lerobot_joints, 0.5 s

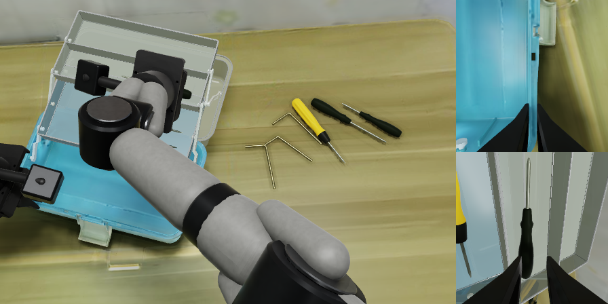R joints -47 -31 -46 -28 -33 58 -26, 600 80 139, 55 -16 -82, 79 -24 57, 23. L joints -36 52 -43 -73 -10 -19 -71, 451 291 71, -11 -32 -94, -96 29 1, 7. Camera 183 11 879, 38 -2 -92, -4 -100 0
{"right_j1.pos": -46.5, "right_j2.pos": -30.7, "right_j3.pos": -46.3, "right_j4.pos": -28.4, "right_j5.pos": -32.9, "right_j6.pos": 58.2, "right_j7.pos": -25.6, "right_grip.pos": 25, "left_j1.pos": -36.1, "left_j2.pos": 52.3, "left_j3.pos": -42.8, "left_j4.pos": -72.6, "left_j5.pos": -10.4, "left_j6.pos": -18.8, "left_j7.pos": -71.0, "left_grip.pos": 8}

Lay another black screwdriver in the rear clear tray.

{"right_j1.pos": -46.8, "right_j2.pos": -29.9, "right_j3.pos": -47.7, "right_j4.pos": -29.3, "right_j5.pos": -31.1, "right_j6.pos": 58.7, "right_j7.pos": -24.7, "right_grip.pos": 25, "left_j1.pos": -36.1, "left_j2.pos": 52.3, "left_j3.pos": -42.8, "left_j4.pos": -72.6, "left_j5.pos": -10.4, "left_j6.pos": -18.8, "left_j7.pos": -71.0, "left_grip.pos": 0}
